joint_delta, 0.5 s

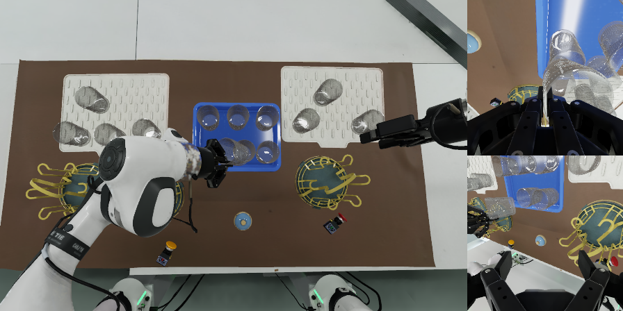R joints -5 2 -3 -92 32 82 -5, 535 -325 352, -12 56 -82, -7 -83 -55, 88. L joints -17 2 -20 -116 -34 134 -102, 499 4 210, 3 -53 -85, 100 1 3, 7. Camera 449 -1 856, 12 -2 -99, -1 -100 2

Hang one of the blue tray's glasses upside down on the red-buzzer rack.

R498498501412687519513500 L507484504474129518771493
